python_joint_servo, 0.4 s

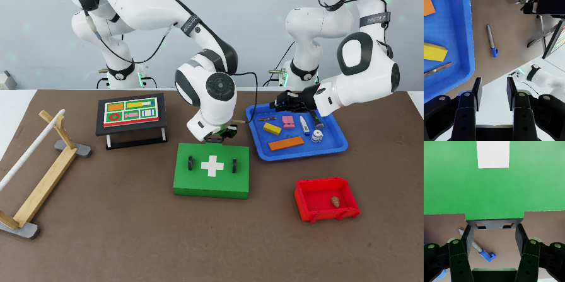R joints 18 27 23 -96 0 108 47, 441 -2 74, -29 -1 -96, -9 -100 3, 56. L joints -11 -6 1 -133 -46 101 12, 389 201 169, -34 -68 -65, 18 -72 67, 34. Camera 1034 -25 847, -60 1 -80, 1 100 1
right.servo_j([0.320, 0.473, 0.393, -1.671, -0.009, 1.881, 0.825])
right.gripper.move(0.056)
left.servo_j([-0.197, -0.112, 0.014, -2.330, -0.808, 1.757, 0.213])
left.gripper.move(0.034)

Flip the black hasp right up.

right.servo_j([0.290, 0.588, 0.408, -1.350, 0.074, 1.565, 0.768])
right.gripper.move(0.016)
